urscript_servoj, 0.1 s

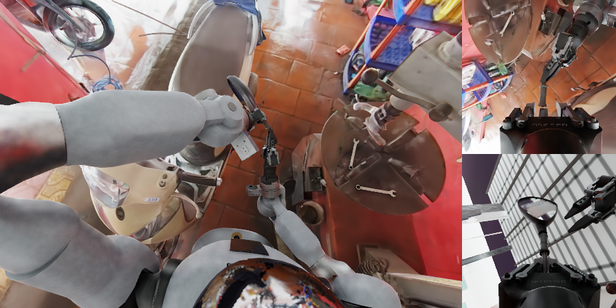R joints -68 70 -15 91 -63 -24 61, 463 -60 265, 73 13 67, -62 -28 73, 9. L joints 89 74 -64 -122 -49 8 21, 444 -10 346, 48 -34 -81, -42 73 -55, 37. Camera 95 34 962, 36 4 -93, 12 -99 0
servoj([-1.1836, 1.2238, -0.2562, 1.5885, -1.1006, -0.4114, 1.0593]) # right
rq_move(232) # right
servoj([1.5462, 1.2890, -1.1245, -2.1331, -0.8508, 0.1351, 0.3580]) # left
rq_move(162) # left

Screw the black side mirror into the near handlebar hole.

servoj([-1.1843, 1.2286, -0.2561, 1.5951, -1.1060, -0.4150, 1.0587]) # right
rq_move(255) # right
servoj([1.5639, 1.2933, -1.1334, -2.1286, -0.8516, 0.1433, 0.3542]) # left
rq_move(160) # left
